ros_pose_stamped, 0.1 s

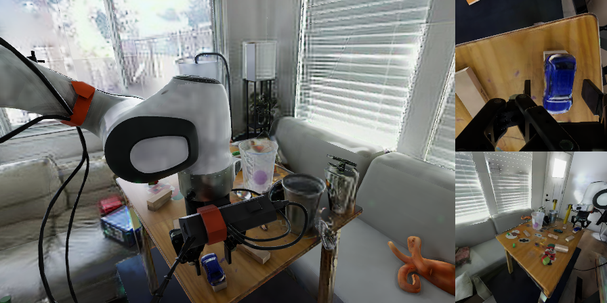R 349 -160 32, 0 0 -100, -93 37 0, 58. Camera 127 -451 416, 63 67 -39, 72 -70 -4
pose: {position: {x: 0.3486, y: -0.1604, z: 0.0316}, orientation: {x: -0.561, y: 0.828, z: -0.002, w: 0.000}}
gripper: {position: 0.0582}

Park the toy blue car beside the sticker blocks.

pose: {position: {x: 0.3487, y: -0.1607, z: 0.0316}, orientation: {x: -0.561, y: 0.828, z: -0.002, w: 0.000}}
gripper: {position: 0.0543}
